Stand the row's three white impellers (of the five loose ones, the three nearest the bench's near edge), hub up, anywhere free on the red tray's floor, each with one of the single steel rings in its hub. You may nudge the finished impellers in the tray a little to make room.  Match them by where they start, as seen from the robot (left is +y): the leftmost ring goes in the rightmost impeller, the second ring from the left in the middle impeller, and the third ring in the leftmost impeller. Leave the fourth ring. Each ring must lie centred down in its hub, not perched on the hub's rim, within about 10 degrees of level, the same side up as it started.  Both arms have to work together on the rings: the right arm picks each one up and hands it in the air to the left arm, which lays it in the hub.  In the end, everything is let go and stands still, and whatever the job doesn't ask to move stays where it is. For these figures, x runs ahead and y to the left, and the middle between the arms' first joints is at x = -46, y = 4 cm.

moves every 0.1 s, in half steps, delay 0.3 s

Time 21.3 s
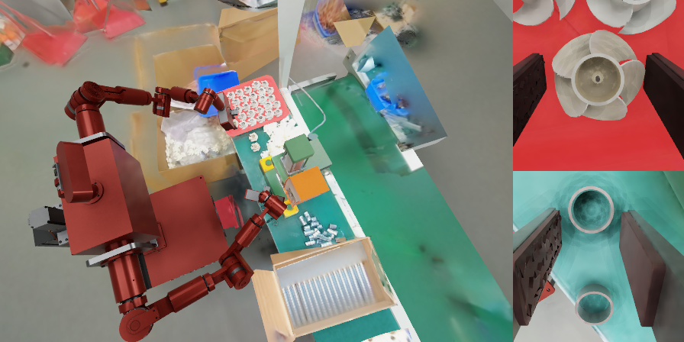C572 R511812311504598517597500476029e476753242 L473810411526596505519500402052e395762425

R500500500500500500495 L504430482499516493474
R499488498500500500495 L509450453500544477489
R495476497500500500505e492504506 L516476426502568463500
R486458508505488496500e489508506 L513488419500572462500
R480444520509478493500 L513486419499572463500
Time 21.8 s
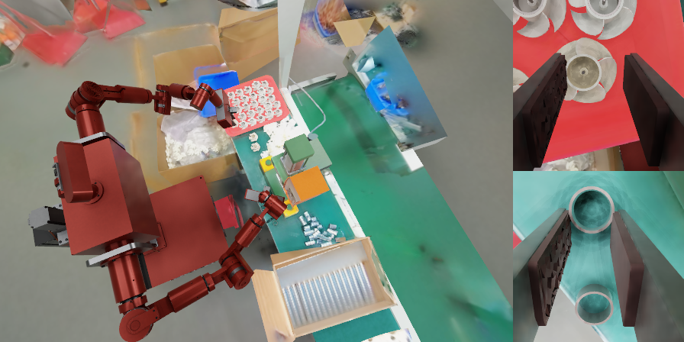C572 R510811311504598517597500476019e475754242 L475798405536593499502499400029e394761427

R479466547519456482500 L512486415501568459500
R482490575530434474500 L514484408501566456500
R480498582531428475500 L515484399501552453500
R481498579530430474500 L517482392500536449500
R481498579530432474500e482522496 L516482388500530452500
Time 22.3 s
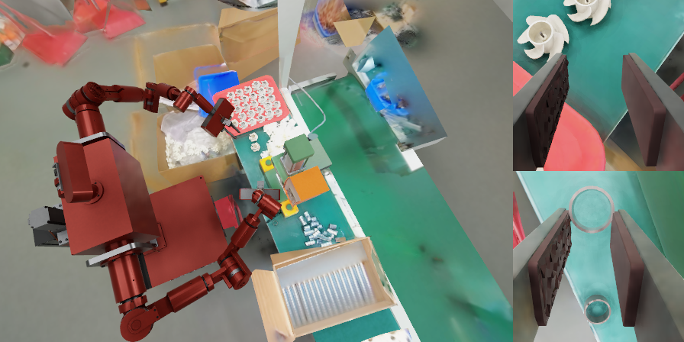C572 R506801322508594534599488510019e473756241 L479794381558574466439513422028e380767431

R481498579531432475500e484514505 L518480394500524452500
R474488564522454483500 L526494416498516466500
R465482550513474490500 L530512441499510483500
R469484535506488495500 L528510465501504492500
R476488519 L522510480
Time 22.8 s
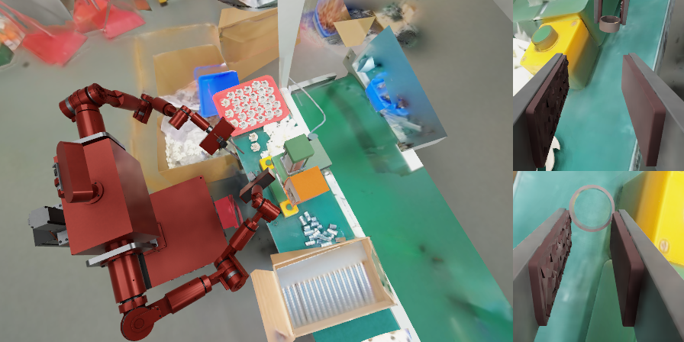C572 R501800342500580560571458556019e470761240 L484790354573546449432541440028e372777423

R488494507 L511506491
hold
hold
hold
L509504498
